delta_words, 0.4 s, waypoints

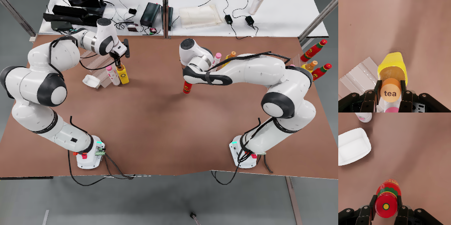R 145 993 615, 18 98 8, 38 0 -93, 36. L -335 996 726, -4 100 0, 19 1 -98, 31. Camera 1213, 1 94 35, 100 -1 0

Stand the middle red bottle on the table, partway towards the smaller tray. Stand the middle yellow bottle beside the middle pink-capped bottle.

R left 67 down 36 near 4 tipright 1 close 35 L right 9 down 1 away 4 ccw 1 tipright 2 close 31
